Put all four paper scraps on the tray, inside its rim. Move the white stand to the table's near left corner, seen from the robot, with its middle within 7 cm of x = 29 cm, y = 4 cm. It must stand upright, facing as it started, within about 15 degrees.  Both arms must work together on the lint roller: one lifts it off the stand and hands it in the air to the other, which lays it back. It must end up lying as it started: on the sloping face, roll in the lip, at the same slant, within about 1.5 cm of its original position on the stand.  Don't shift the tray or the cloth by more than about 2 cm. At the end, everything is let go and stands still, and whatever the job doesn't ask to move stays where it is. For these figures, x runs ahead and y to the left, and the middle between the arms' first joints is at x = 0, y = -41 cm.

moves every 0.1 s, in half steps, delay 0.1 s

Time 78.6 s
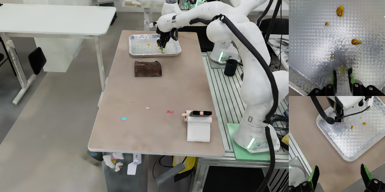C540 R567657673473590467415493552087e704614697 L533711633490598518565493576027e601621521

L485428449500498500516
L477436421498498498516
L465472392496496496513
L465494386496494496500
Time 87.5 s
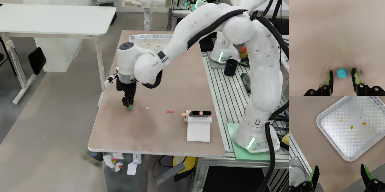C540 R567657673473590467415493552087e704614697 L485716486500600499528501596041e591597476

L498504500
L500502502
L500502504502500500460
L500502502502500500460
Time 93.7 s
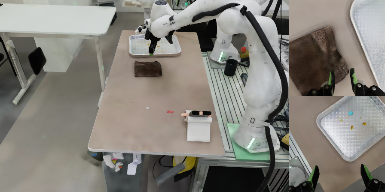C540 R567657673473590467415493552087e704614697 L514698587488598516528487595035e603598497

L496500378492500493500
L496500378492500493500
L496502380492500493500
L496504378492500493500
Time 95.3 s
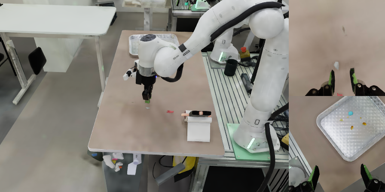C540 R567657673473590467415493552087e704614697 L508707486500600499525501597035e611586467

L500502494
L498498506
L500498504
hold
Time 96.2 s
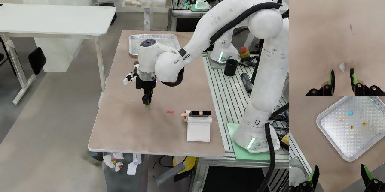C540 R567657673473590467415493552087e704614697 L508712484500600499525500597035e609586468

L496514502
L498512500
L498510500
L498508502
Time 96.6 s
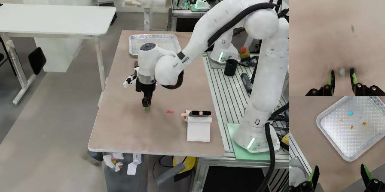C540 R567657673473590467415493552087e704614697 L508715484500600500525500597035e607587469

L498504502
L498504500
L498504500500502500466
L498504500500502500466
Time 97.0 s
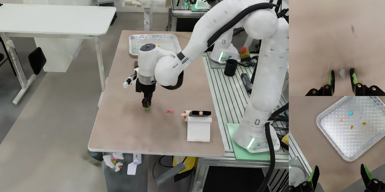C540 R567657673473590467415493552087e704614697 L508716484500600500525500597033e607587469

L498502500500500500468
L500502500500500500479
L500502502500500500488
L500502502500500500488
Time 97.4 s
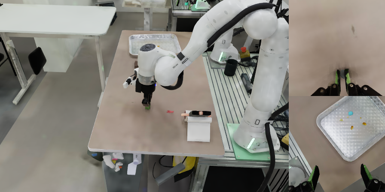C540 R567657673473590467415493552087e704614697 L508716484500600500526500597012e607587469

L500474504500500500488
L502444506
L515428547
L526438589
L532464622
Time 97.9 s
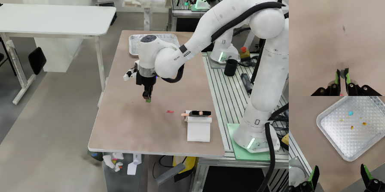C540 R567657673473590467415493552087e704614697 L509706491500600500525500597012e612585467

L530474618
L529476610
L529478616
L530482620502500502490
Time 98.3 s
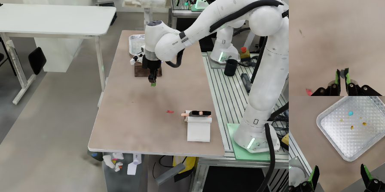C540 R567657673473590467415493552087e704614697 L516700517500600500526500597012e614585471

L528488618
L528490618502498502490
L526492621502498502490
L528494622504500502490
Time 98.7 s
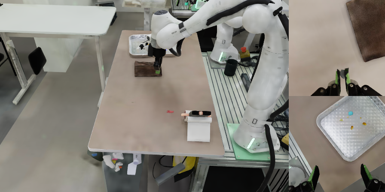C540 R567657673473590467415493552087e704614697 L523698543499600502525498597012e613587478

L528496618
L528496620504500502490
L528496622
L528496620504500502490
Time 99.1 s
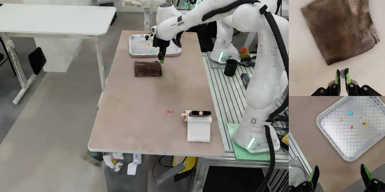C540 R567657673473590467415493552087e704614697 L529698569498600506526495596012e610590487

L526496621
L524496621502498504490
L524496623502498504490
L526494623502500504490
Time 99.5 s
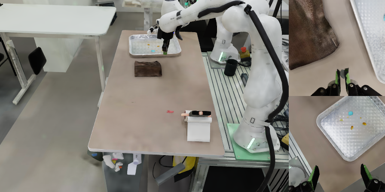C540 R567657673473590467415493552087e704614697 L536698595496600509525492596012e606597498

L526496619502500502490
L524500619502500504490
L523506615
L516530587500500502490
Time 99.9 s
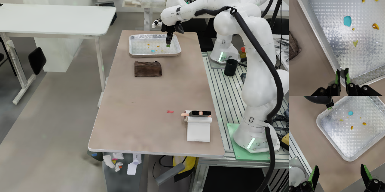C540 R567657673473590467415493552087e704614697 L543699621495599512526490596012e604608511

L510552563
L500562534
L502554526
L501522512500500502514
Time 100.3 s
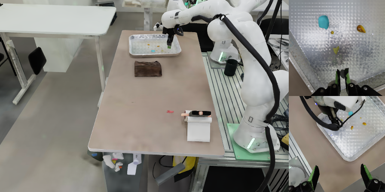C540 R567657673473590467415493552087e704614697 L545710633495599512526490596012e602620520

L496500504500500502514
L496488498500500502514
L498494496500500502505
hold
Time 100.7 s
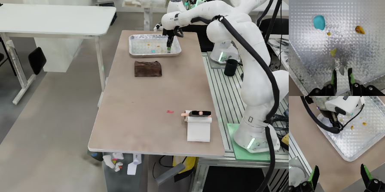C540 R567657673473590467415493552087e704614697 L545712634495599512526489596026e602621521

L498496498
L498496498
hold
hold
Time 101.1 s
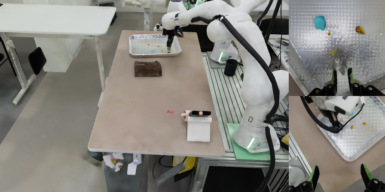C540 R567657673473590467415493552087e704614697 L545712634494599512526490596026e602620521

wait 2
L499470492
L499442484
L499424446498500500512
L497434414496500498512
L495470382496500496509
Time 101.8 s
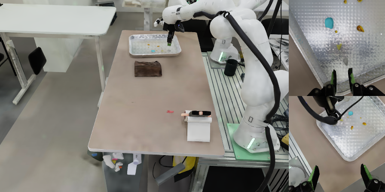C540 R567657673473590467415493552087e704614697 L544700627493599511526491596032e604612515

L496494374
L498510370500500498500
L498504372498500498500
L496498372496502496500
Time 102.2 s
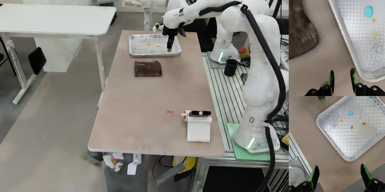C540 R567657673473590467415493552087e704614697 L543698600495600508525493597037e609597499

L494500374
L494502372498500498500
L496502372
L498500374498502498500
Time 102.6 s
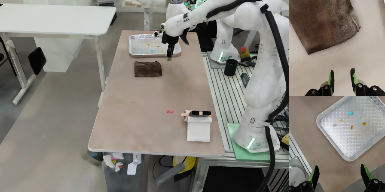C540 R567657673473590467415493552087e704614697 L541698572497600505525496597037e615588485

L496502374498502496500
L494502374
L494502374498500498500
L496506372
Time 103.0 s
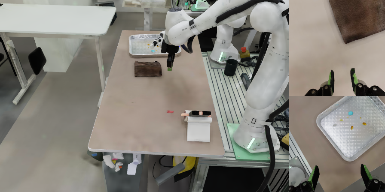C540 R567657673473590467415493552087e704614697 L540698545499600503525498597037e622583472

L494510374498502500500
L492514374498502500500
L492514374
L490516374498500500500
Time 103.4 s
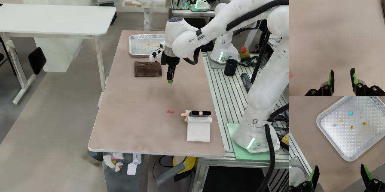C540 R567657673473590467415493552087e704614697 L539700518500600501525499597037e630582462

L492518374
L490524376
L490526376
L492522398
